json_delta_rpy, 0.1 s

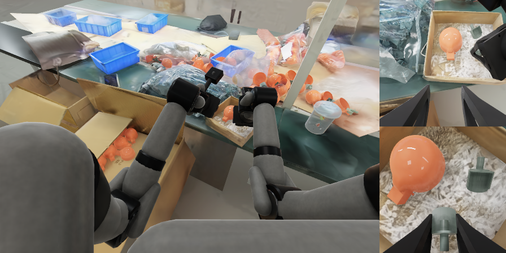R 606 -146 46, 50 1 -87, -7 -100 -6, 26. L 570 -15 158, 57 -46 -68, -63 -77 -1, 35. Base. Camera 65 62 581, 69 0 -72, 0 -100 0

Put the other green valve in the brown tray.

{"right": {"position": {"x": 0.4, "y": 0.1, "z": 0.2}, "grip": 0.43}, "left": {"grip": 0.40}}
